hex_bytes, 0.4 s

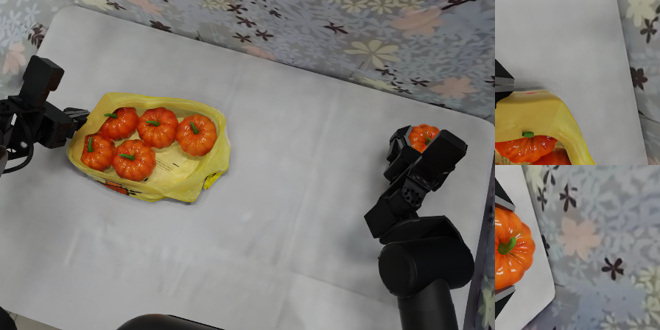R 340 759 244, 52 49 70, 80 1 -60, 77. L -335 796 312, 31 84 44, 82 0 -57, 2. Camera 850, 0 97 26, 100 0 0

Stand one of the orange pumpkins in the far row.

65C82A9027FD7FB7F97D7800800800800800800FFF
